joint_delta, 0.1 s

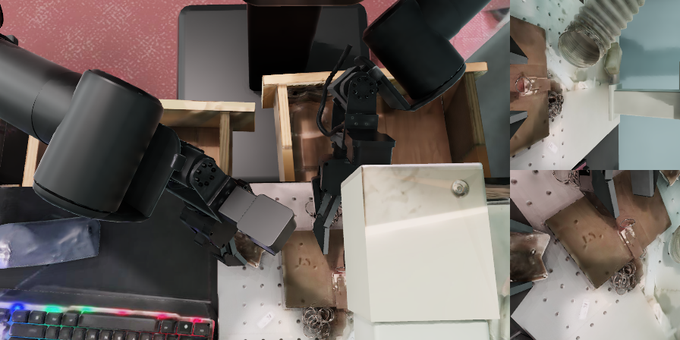R joints -10 -42 39 -139 -49 79 -19, 297 -80 24, 38 35 -86, 80 -59 12, 48. L joints 25 24 -43 -123 10 11 46, 305 52 40, 93 -6 -35, -6 -100 0, 47. Camera 323 -71 694, -19 0 -98, 2 100 0

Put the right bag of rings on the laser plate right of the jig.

R498500501500500494501457 L500500501500500500500499
